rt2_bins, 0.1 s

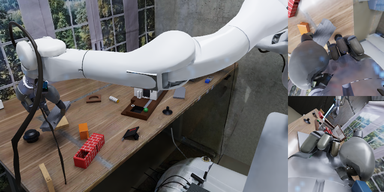R 465 -150 177, 19 89 43, -12 -41 90, 60, tips -76 -126 231, -76 -200 231, -38 -144 129, -10 -143 128, 2 -156 117. L 565 520 131, -27 -8 -96, 91 29 -28, 53, tips -70 133 224, -70 198 225, -30 148 125, -9 148 127, 6 160 114. Camera -58 863 550, 51 -71 -48, -81 -58 0

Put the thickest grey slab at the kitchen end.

0 130 127 130 137 129 128 115 129 127 128 129 129 128 128 128 128 128 128 128 128 128 128 129 117 133 122 132 132 152 128 128 128 128 128 128 128 128 128 128 128 128 128 128 128
